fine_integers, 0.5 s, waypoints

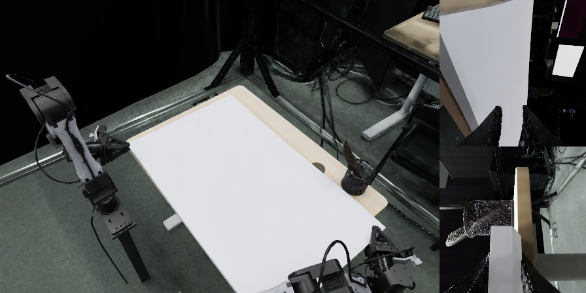R 625 -339 11, 69 72 -1, 0 -1 -100, 22. L 151 387 87, 93 -22 -29, 29 -5 96, 21. Camera -49 -412 953, 40 52 -75, 79 -61 0
62488,-33907,1085,-14941,5981,-5944,2235,15072,38659,8718,15333,12356,8985,2086

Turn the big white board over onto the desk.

62539,-33976,1384,-14943,5939,-5912,0,15095,38306,3659,15475,12346,9074,2014
